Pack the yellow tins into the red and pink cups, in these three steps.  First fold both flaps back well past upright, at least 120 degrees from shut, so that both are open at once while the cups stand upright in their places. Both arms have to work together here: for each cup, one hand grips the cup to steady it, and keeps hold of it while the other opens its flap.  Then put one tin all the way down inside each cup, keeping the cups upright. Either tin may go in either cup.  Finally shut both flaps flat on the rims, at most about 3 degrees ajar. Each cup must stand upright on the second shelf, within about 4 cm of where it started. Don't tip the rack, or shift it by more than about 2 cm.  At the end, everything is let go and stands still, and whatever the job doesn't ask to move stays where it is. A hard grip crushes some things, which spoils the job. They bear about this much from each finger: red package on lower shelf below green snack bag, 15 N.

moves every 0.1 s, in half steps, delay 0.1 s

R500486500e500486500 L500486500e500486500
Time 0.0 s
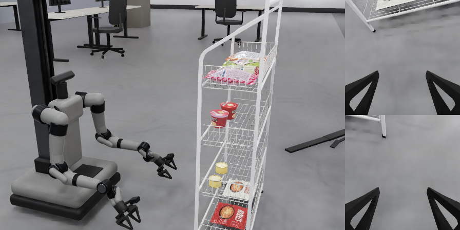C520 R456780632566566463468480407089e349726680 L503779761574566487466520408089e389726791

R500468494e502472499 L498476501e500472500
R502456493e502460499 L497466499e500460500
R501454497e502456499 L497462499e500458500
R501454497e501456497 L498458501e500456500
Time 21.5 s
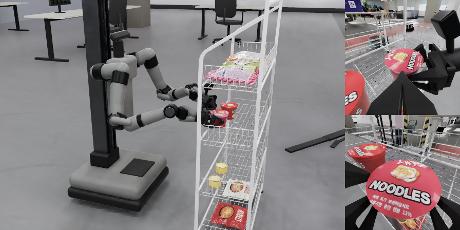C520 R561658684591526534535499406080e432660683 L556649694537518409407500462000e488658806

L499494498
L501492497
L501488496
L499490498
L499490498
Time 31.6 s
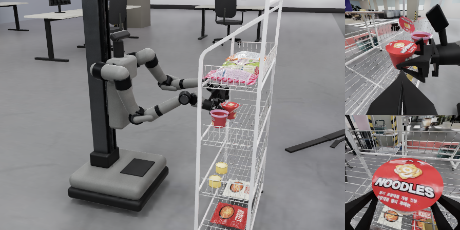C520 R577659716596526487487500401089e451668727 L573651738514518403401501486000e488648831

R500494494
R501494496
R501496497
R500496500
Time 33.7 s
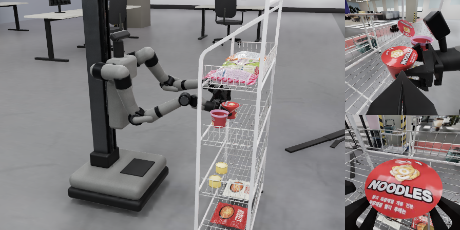C520 R579659715596527500500500400079e451668723 L574649729513517402401501487000e492648825

L504506501
L502504499
hold
hold
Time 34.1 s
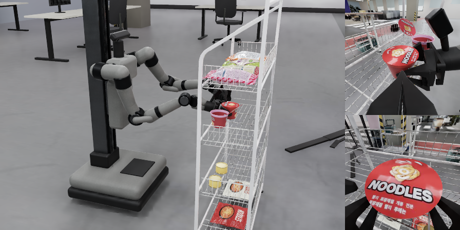C520 R579659715596526500500500400079e451668723 L575650729513517402401501487000e492648824

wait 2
L507496491
L514492480501502502500
L510490480
L501488485
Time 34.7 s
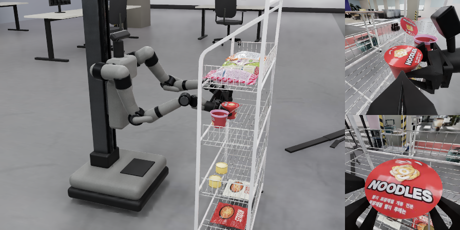C520 R579659715596526500500500400079e451668723 L577649726513518403401500487000e494647822

L497494492
L499502496
L499498496
L496496495
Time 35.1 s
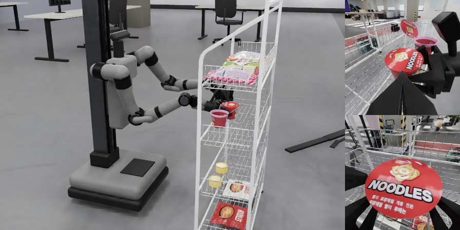C520 R579659715596526500500500400079e451668723 L578649725513518403401500487000e494646821

L496494495
L496492495
L496488495
L496486495
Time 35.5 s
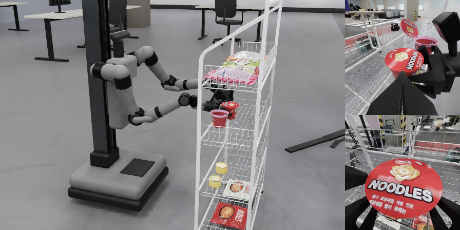C520 R579659714596526500500500400079e451668723 L578649725513519403401500487000e494646821

L495482493
L496480495
L496478495
L496476495
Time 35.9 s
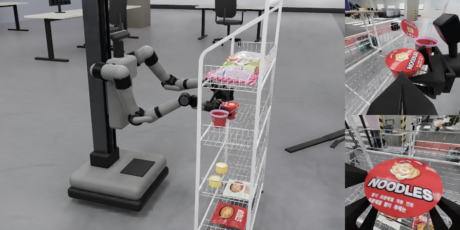C520 R579659714596526500500500400079e451668723 L578648725513520403401500486000e495645821

L497472492
L497468492
L497466492
L497466492
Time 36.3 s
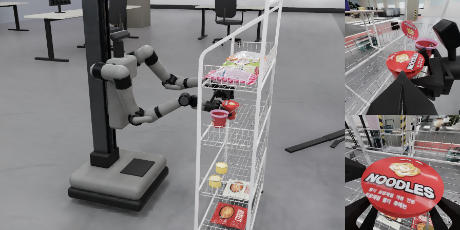C520 R579659714596526499500500400079e451668723 L578645725513520403401500486000e496644820

L499466490
L499464490493502498500
L500462487489502498500
L500468489487502498500
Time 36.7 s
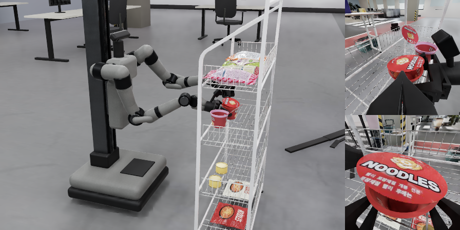C520 R579659714596527499499500400079e451668723 L579641723513518403401500487000e497643820

L497474503490502497500
L494486519
L493502522504502501500
L492518520513502502500
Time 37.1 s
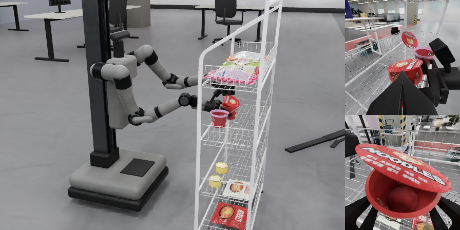C520 R579659714596526499500500400079e451668723 L579639725513516402401500487000e496643820

L488524515518502502500
L484526510520502502500
L492508507513502500500
L497496503
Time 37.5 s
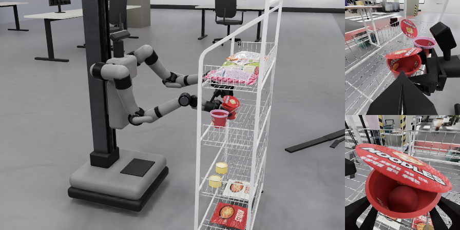C520 R579659714596526499500500400079e451668723 L577645727512527404401499487000e496642823

L498492501
L497498503
L497498503
L498496501
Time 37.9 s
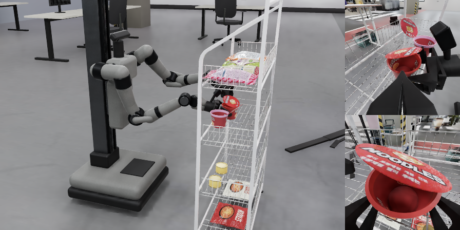C520 R579659714596526499500500400079e451668723 L577644727512527405401500487000e497641823

L497496499
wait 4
L504494488500498500500
L510490473502494499500
L520488453502490499500
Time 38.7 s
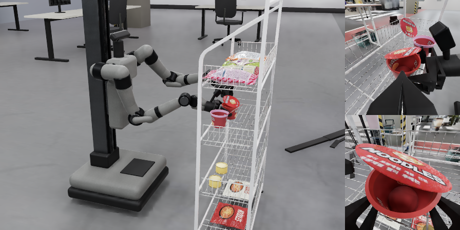C520 R579659714596526500500500400079e451668723 L578643724514528405401500485000e498640820

L526482440500490500500
L532488440501490502500
L534490439500490500500
L538492440500490500500
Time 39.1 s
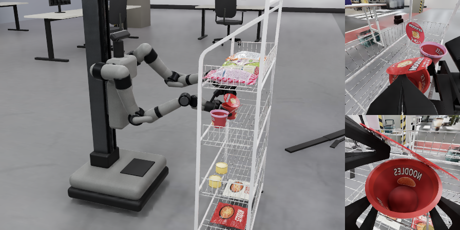C520 R579659714596526500500500400079e451668723 L584642713520529407402500479000e501637810

L538494440498492501500
L534492446497494499500
L529488450
L523490462499496498500
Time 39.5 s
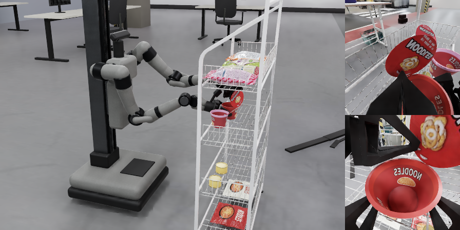C520 R579659714596526500500500400079e451668723 L590643704524530408403499475000e504633800

L517490471
L512488485
L509492495
L504494499
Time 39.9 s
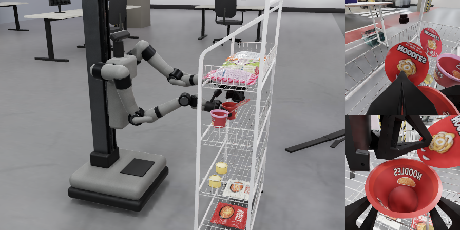C520 R579659714596526500500500400079e451668723 L592642701525530408403500474000e505631796

L504496499
L504496499
L502496499
L502496499
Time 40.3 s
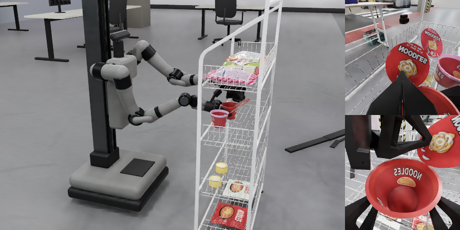C520 R579659714596526500500500400079e451668723 L592642701525529408403500474000e505630795

L502496499
hold
hold
hold
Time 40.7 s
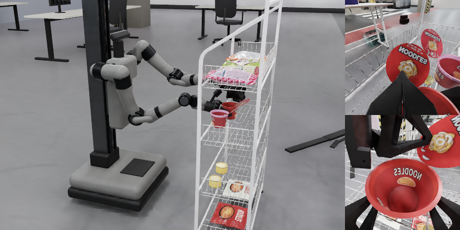C520 R579659714596526500500500400079e451668723 L592642701525529408403500474000e505630795

R500498500500500500512 L500498500499500498490
R500498500502500499512
R500498500500500500508
hold
hold
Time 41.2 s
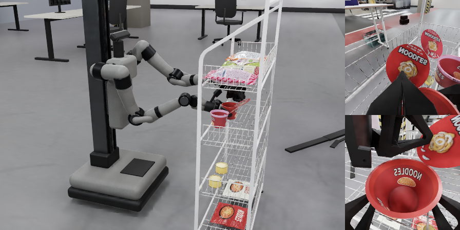C520 R578658714597526500500500400089e449669722 L592641701525528407403501474000e504632798

hold
R476494498 L488500521500502500500
R453490499 L476498540498506501500
R415494498 L457504577499510503500
R387508497 L442514601501514504500
R375526489500486517500 L439518615503514503500
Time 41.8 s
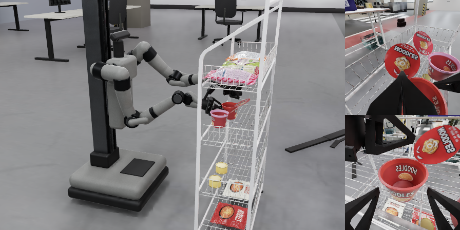C520 R561656714596527502502500400089e439673718 L583639715517526405402502483000e501637812

R378544484498472530500 L442518618502514506500
R403566466495480529500 L446514619499498504500
R427582456496494525500 L447518616499482503500
R452612453500506523500 L446528612499476503500
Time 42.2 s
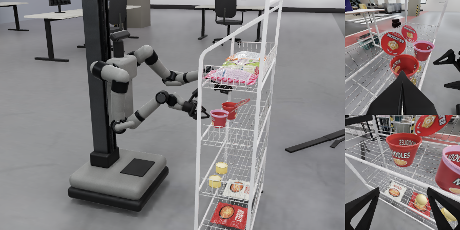C520 R545666710590541512513500401089e427677712 L574637735519523405402503481000e492643831

R467620444499514522500 L449534613499474504500
R480616443498518520500e470504500 L454532599499476504500
R478620438498518520500e476502498 L456528581499482504500
R479614440498518518500 L465526557500488506500
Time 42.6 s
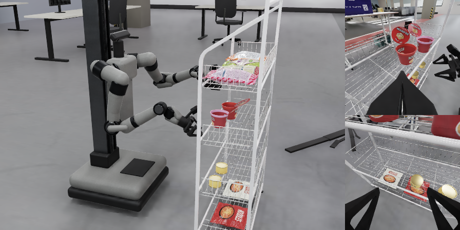C520 R540688699585553504504501400089e420678712 L566640756535521409407503464000e477649845

R478618438498520520500 L474520541500490506500
R510608450500516517500 L482514515500496506500
R545592454498514513500 L491506503
R575554472498508507500 L495506498
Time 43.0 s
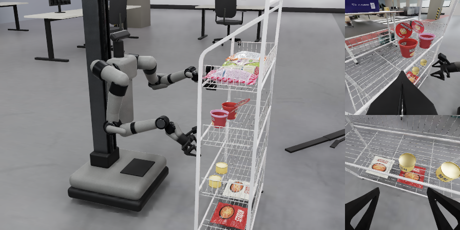C520 R540713691576564496494502400089e423678713 L564642762539521411408501460000e470652848

R586520480497504503500 L495502498
R571504486 L495502498
R551500488 L495502498
R526498489 L497502497
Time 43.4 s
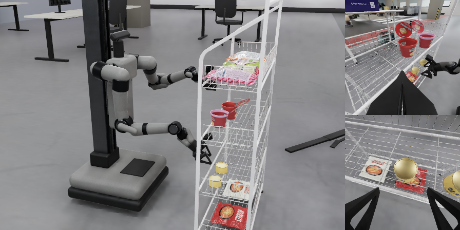C520 R554717689576565495493501400089e436674713 L563642762539522411408501460000e470652848

R507500491
R501498491
R499500490
R499500490
R499500490
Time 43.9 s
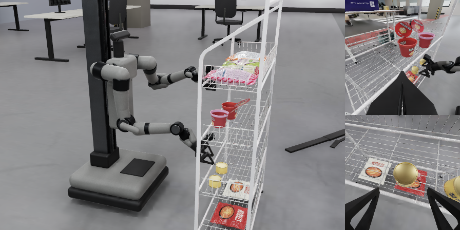C520 R555717688576565495493501400089e438674712 L563642761539522411408501460000e470652848

R498500494
hold
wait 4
R516502498
R531508498
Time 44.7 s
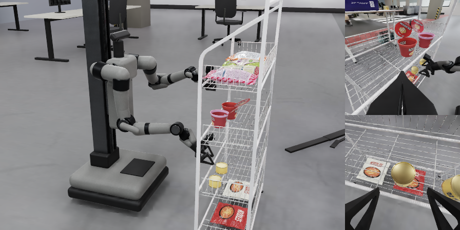C520 R555718687575565494492500400089e440673712 L563642761539522411408500460000e470652848

R545516497
R554516496
R548518498
R540516501
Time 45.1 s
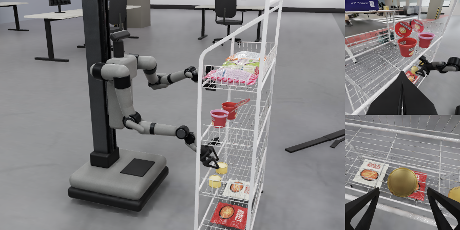C520 R565724686575566494492500400089e449668712 L563642761539522411408500460000e470652848

R532512500
R523508498
R515500499
R506496500
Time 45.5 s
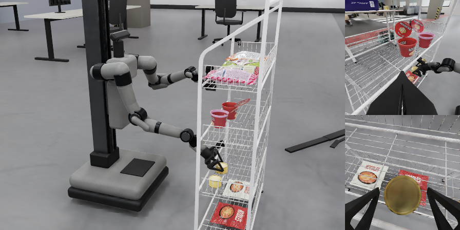C520 R568726686575565494492500400089e454664712 L563642761539522411408500460000e470652848

R503494501
hold
hold
R500500500501500502460
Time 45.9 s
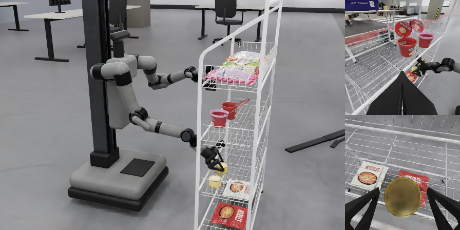C520 R568726686575565494492500400089e455664712 L563642761539522411408500460000e470652848

R500498500500500500460
R500498500500500500460
R500498500500500500460
R500500500500500500460
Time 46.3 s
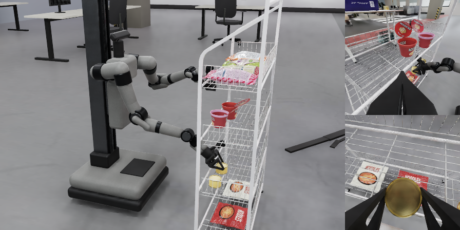C520 R569726686575565494492500400062e455664712 L563642761539522411408500460000e470652848

R500500500500500500460
R494478500
R486456503
R463452504
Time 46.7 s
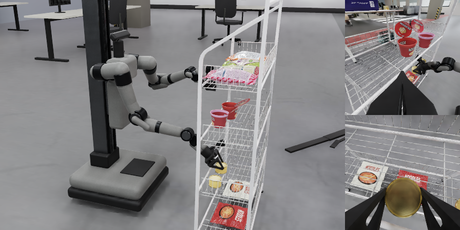C520 R567720686575565493491500400062e450667713 L563642761539522411408500460000e470652848

R439470509
R426488507
R421500511
R426488511
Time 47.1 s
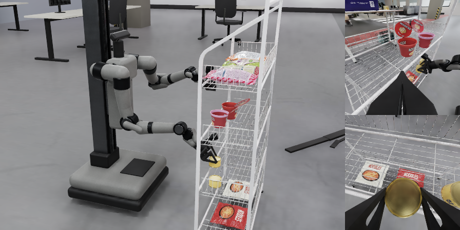C520 R553716687575566492490500400062e438674713 L563642761539522411408500460000e470652848

R428480512
R456488509
R445476511502496493490
R423454516502496487490
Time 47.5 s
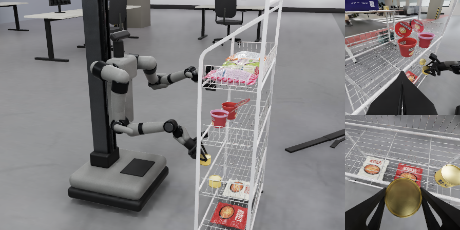C520 R544712687577564492490499400062e426677714 L563642761539522411408500460000e470652848

R444428532502490480490
R475422549503482480490
R506398553503480473490
R517384554502480470490
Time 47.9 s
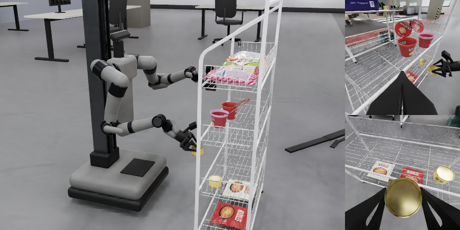C520 R537696694586552498498501400062e415679714 L563642761539522411408500460000e470652848

R514392559503478473490e491494480
R514392557501480474490e496492476
R514392557501480472490
R517384555500480470490
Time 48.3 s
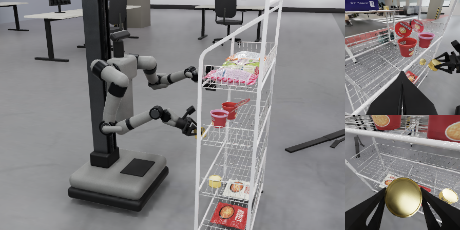C520 R540676704593536510510502401062e415679711 L563642761539522411408500460000e470652848

R525390542502482470490
R533392535503484467490
R551400512506490462490
R564408496510494461490e552490497
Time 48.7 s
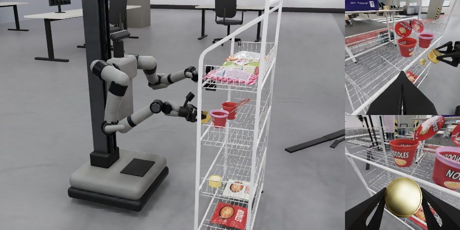C520 R548654710597511520520499402062e419678710 L563642761539522411408500460000e470652848

R542450494507498478490e534492494
R514476497501500491490
R501486502
R501492502
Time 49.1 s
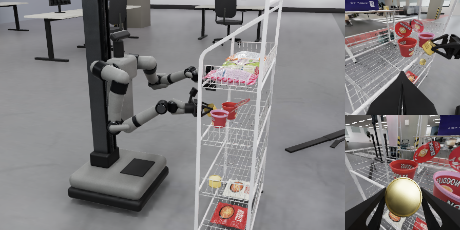C520 R552651709598505521521500402062e423677710 L563642761539522411408500460000e470652848

R501494502
R501494502
R500494500
R500496500
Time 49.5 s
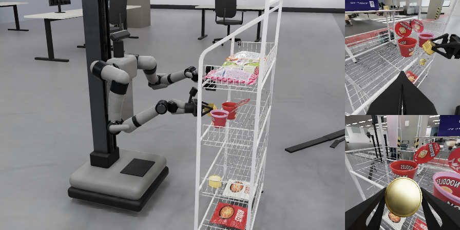C520 R552650709598504521521500402062e425677709 L563642761539522411408500460000e470652848

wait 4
R509468501
R520438502
R527412503
R527404503
R543424508
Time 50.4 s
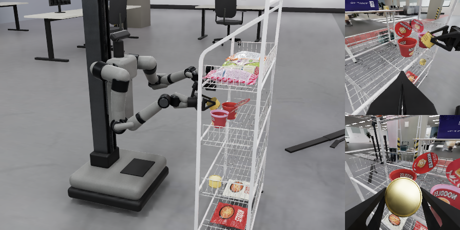C520 R556638709598504521521500402062e433674708 L563642761539522411408500460000e470652848

R562440512
R573472515e567462491
R572492517e556466495
R558512514499500504490
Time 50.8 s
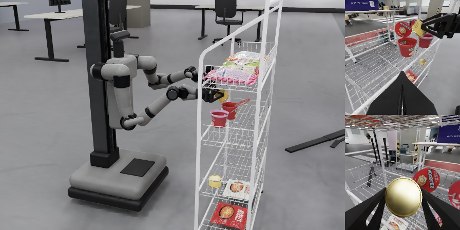C520 R570633711598505520520500402062e446668707 L563642761539522411408500460000e470652848

R545522514498500507490
R535528509494500519490
R527530505490500533490
R518520502488500538490
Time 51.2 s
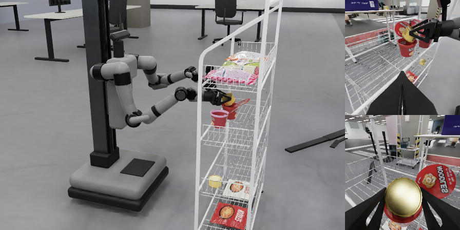C520 R576640713596519521521502402062e452663706 L563642761539522411408500460000e470652848

R514510504487500536490
R513510502488502538490
R511512502490502537490
R507500502493500522490
